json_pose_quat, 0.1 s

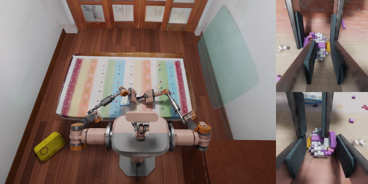R 485 -17 18, -4 82 -57, 100 5 0, 39. L 475 4 33, 2 -56 -83, -100 -5 1, 20. Camera -184 26 1425, 48 -1 -88, 1 -100 2
{"right": {"position": [0.485, -0.017, 0.018], "rotation": [0.336, -0.609, -0.643, -0.321], "gripper": 0.039}, "left": {"position": [0.475, 0.004, 0.033], "rotation": [0.205, 0.693, -0.659, 0.209], "gripper": 0.020}}

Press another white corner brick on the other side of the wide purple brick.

{"right": {"position": [0.484, -0.017, 0.018], "rotation": [0.337, -0.609, -0.643, -0.319], "gripper": 0.032}, "left": {"position": [0.478, 0.005, 0.046], "rotation": [0.206, 0.693, -0.659, 0.209], "gripper": 0.021}}
